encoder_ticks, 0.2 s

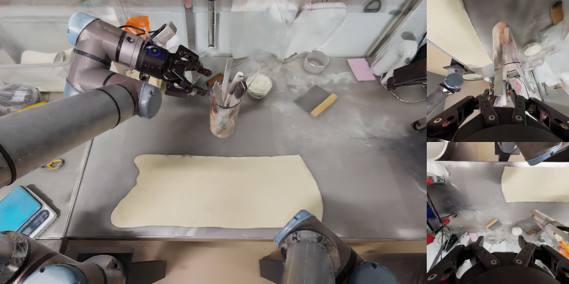R joints 45 -126 109 -93 -71 -40, 373 -390 419, 46 0 -89, 1 100 0, 87. L joints 68 -78 111 -153 -152 67, 485 21 302, -13 -91 -41, 97 -19 13, 57. Camera 74 5 753, 46 -1 -89, 0 -100 1
2558,616,3294,986,1240,1589,87,2818,1163,3315,310,320,2810,57

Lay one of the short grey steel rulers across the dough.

2558,616,3294,986,1240,1589,87,2793,1177,3334,218,333,2748,45
